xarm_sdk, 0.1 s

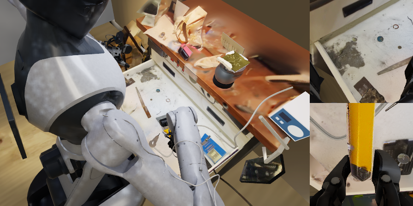R 258 -237 72, -1 -7 -100, 97 -23 1, 32. L 327 294 195, 76 -55 -34, -59 -81 0, 120. Camera -25 -457 933, 32 47 -82, 83 -56 0
right.set_servo_cartesian([258.1, -236.8, 71.9, 179.7, 4.1, 76.9])
right.set_gripper_position(225)
left.set_servo_cartesian([326.8, 293.5, 194.7, -179.7, -69.9, -36.2])
left.set_gripper_position(846)

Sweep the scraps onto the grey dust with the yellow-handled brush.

right.set_servo_cartesian([257.6, -228.8, 61.7, 180.0, 4.0, 77.0])
right.set_gripper_position(0)
left.set_servo_cartesian([326.9, 293.6, 194.7, -179.7, -69.8, -36.2])
left.set_gripper_position(850)
